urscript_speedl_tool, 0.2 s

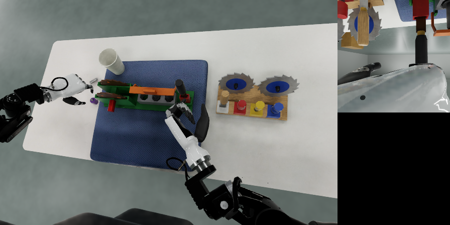R -38 527 164, 29 44 85, -94 0 33, 46, tips -36 113 224, -29 174 204, -40 120 159, -60 125 150, -80 130 142. L -488 693 270, 21 97 -15, 59 0 81, 45, tips 36 112 226, 30 174 207, 41 123 159, 61 128 151, 82 135 145. Camera 745, -20 95 25, 98 20 0

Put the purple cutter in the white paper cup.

speedl(in_tool([-0.021, -0.137, -0.022, 0.02, 0.00, -0.01]), a=5) # right
rq_move(98) # right
set_thumb([0.000, -0.013, 0.003]) # right
set_index([0.002, 0.010, -0.002]) # right
set_middle([0.000, 0.000, 0.000]) # right
set_ring([0.000, 0.000, 0.000]) # right
set_little([0.000, 0.000, 0.000]) # right
speedl(in_tool([0.000, 0.000, 0.000, 0.00, 0.00, 0.00]), a=5) # left
rq_move(138) # left
set_thumb([0.000, 0.000, 0.000]) # left
set_index([0.000, 0.000, 0.000]) # left
set_middle([0.000, 0.000, 0.000]) # left
set_ring([0.000, 0.000, 0.000]) # left
set_little([0.000, 0.000, 0.000]) # left
